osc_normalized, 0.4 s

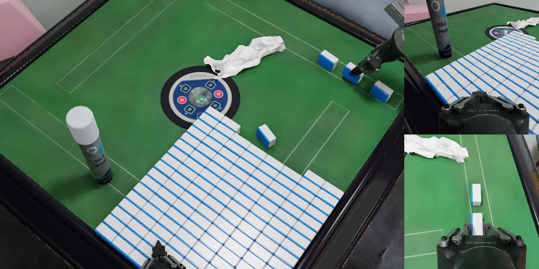R 404 -710 46, 43 1 -90, 0 -100 -1, 22. L 417 -74 41, 66 -46 -59, -57 -82 0, 0. Camera 137 76 987, 36 -36 -86, -70 -72 0

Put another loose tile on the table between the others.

[0.002, -0.013, -0.050, 0.000, 0.000, 0.000, 0.79, 0.000, 0.000, 0.000, 0.000, 0.000, 0.000, 1.00]
